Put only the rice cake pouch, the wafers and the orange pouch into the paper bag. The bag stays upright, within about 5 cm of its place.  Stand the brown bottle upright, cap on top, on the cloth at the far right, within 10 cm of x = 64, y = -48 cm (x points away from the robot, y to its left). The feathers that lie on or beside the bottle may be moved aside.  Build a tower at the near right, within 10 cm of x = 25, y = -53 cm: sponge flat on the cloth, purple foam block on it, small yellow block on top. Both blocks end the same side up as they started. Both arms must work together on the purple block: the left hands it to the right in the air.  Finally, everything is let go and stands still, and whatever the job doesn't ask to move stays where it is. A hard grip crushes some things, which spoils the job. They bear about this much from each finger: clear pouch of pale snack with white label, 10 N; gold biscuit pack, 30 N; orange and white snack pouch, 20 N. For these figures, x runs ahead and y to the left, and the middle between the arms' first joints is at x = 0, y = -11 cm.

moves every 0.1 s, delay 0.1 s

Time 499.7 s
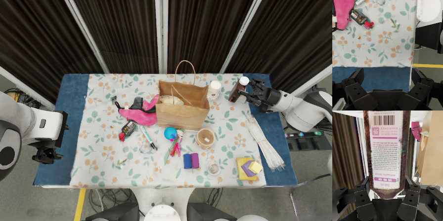C567 R587683357408489537463495407056e633638225 L416646281500600499501499400085e431557165

R511486500505498497490
R509488500504498497490
R506492500502499497490
R502496500
hold
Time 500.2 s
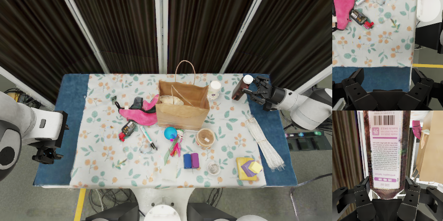C567 R590678357407490536464500407056e633635227 L416646281500600499501499400085e431557165

R498502499
R498503499
R499502499
hold
hold
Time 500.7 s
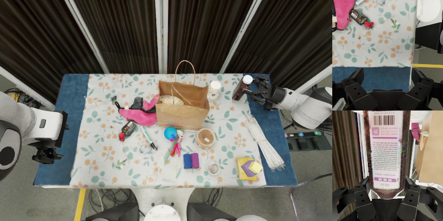C567 R590680357407491535465500407056e633633227 L416646281500600499501499400085e431557165

R499498500
R499498500
R499505500
R500510500
R500514500
R502513500e497500508
R503514501e496497511
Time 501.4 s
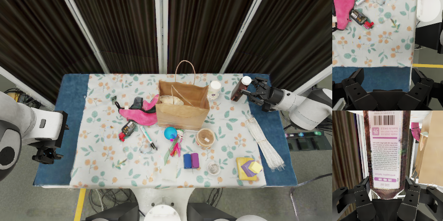C567 R589682356408487536464499407056e633635227 L416646281500600499501499400085e431557165

R504513502
R503512503
R503511504
R503510504500499498490e494491516
R503510503e494490516
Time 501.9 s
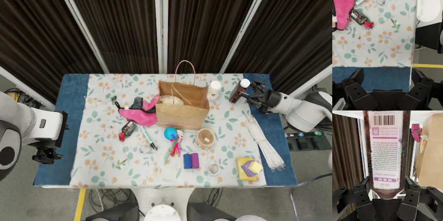C567 R589686356408486537463499407056e632636229 L416646281500600499501499400085e431557165

R503509502500499497490
R503506502499498496490
R504501502499498495490
R504499501499498495490
R504500501499498495490
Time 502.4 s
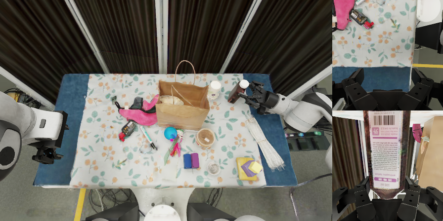C567 R589688357408484537463500407056e631636231 L416646281500600499501499400085e431557165

R503500501499498496490
R503501501499499496490
R501501501499499497490
hold
hold
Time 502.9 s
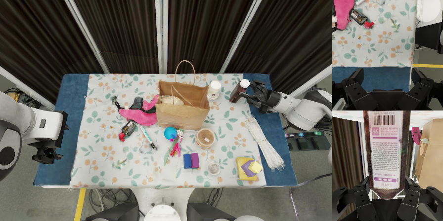C567 R589688357407489535464500407056e631634233 L416646281500600499501499400085e431557165

R500501499500500501529
R500501499500501501529
R501501499500501501529
R500501500500501501518
R500501499500501501506
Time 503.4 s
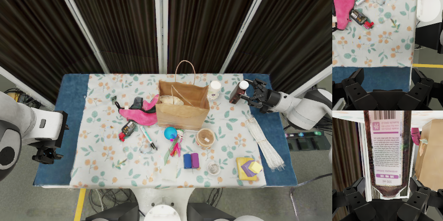C567 R589688357407489535464500407085e631633233 L416646281500600499501499400085e431557165

hold
hold
hold
hold
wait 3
R513498497
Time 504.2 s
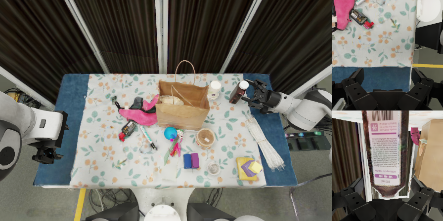C567 R590688356407488536464500407085e631633231 L416646281500600499501499400085e431557165

R526495492
R537491488
R540487486
R536487487
R525490491499497499500
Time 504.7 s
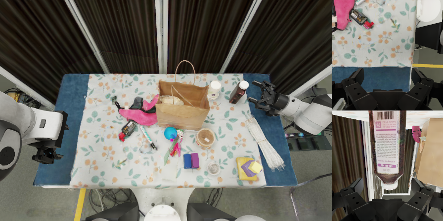C567 R600686353409486539461501408085e633633228 L416646281500600499501499400085e431557165

R524485491498496498500e499487503
R527479490497496498500e499483503
R522481492496496498500
R516486493496496497500
R508492495495496497500
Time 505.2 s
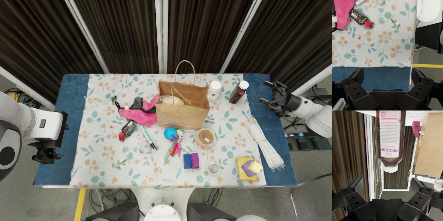C567 R609680350409485538461503408085e633632226 L416646281500600499501499400085e431557165

R502496497495496498500
R501498498495496498500
R500498498496496498500
R501498500496497498500
R501498501497498498500
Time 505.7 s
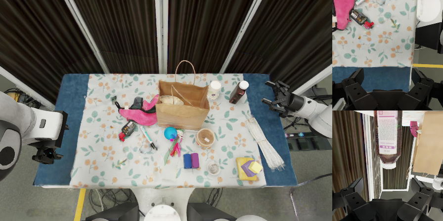C567 R609680349408487536463500407085e633630227 L416646281500600499501499400085e431557165

R501499502
hold
hold
hold
hold
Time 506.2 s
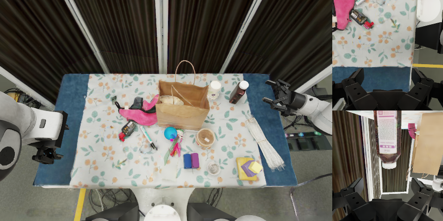C567 R609679349407489535464500407085e633628228 L416646281500600499501499400085e431557165

hold
hold
hold
hold
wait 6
R500498500
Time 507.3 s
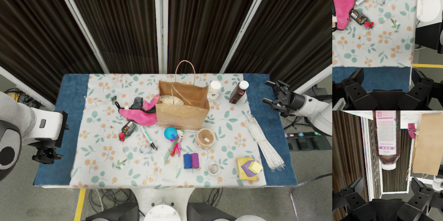C567 R609680349407488536464499407085e633628228 L416646281500600499501499400085e431557165

hold
hold
hold
hold
hold
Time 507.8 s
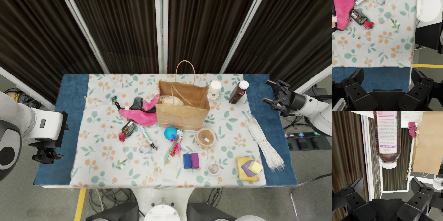C567 R609679349407488536464499407085e633629228 L416646281500600499501499400085e431557165

done
